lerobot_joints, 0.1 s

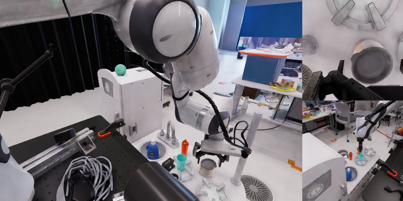R joints -14 80 7 -72 -19 149 -36, 649 -85 58, -4 -3 -100, -64 77 0, 87. Camera 135 -319 619, 55 72 -43, 79 -61 0
{"j1.pos": -13.6, "j2.pos": 80.1, "j3.pos": 6.7, "j4.pos": -72.1, "j5.pos": -19.0, "j6.pos": 149.4, "j7.pos": -35.6, "grip.pos": 99}

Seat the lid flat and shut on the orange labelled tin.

{"j1.pos": -14.0, "j2.pos": 79.3, "j3.pos": 6.9, "j4.pos": -73.3, "j5.pos": -19.0, "j6.pos": 149.7, "j7.pos": -35.9, "grip.pos": 100}
